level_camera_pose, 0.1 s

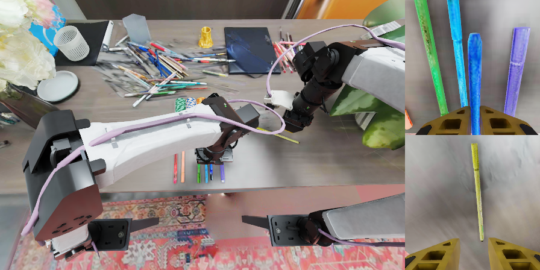R 273 453 250, 2 100 -1, 46 0 89, 23. L 32 508 148, -3 100 -3, 100 3 1, 6. Camera 553, 1 91 42, 100 -1 0
R568613313502600499546500589023 L508627287497600497600503501006

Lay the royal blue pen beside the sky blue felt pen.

R570610313500600501540499592025 L511627286500600499600500502000
